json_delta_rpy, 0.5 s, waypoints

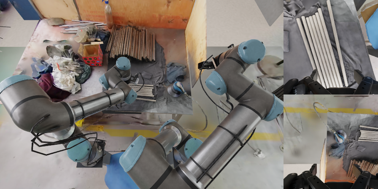R 373 -370 435, 47 0 -88, 1 100 0, 87. L 441 92 116, 9 6 -99, -93 36 -6, 88. Camera -108 -29 1061, 46 1 -89, 0 -100 -1

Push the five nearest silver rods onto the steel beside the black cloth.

{"left": {"position": {"x": 6.6, "y": -29.2, "z": -64.8}, "rotation": {"roll": -3.4, "pitch": 4.9, "yaw": 16.5}}}
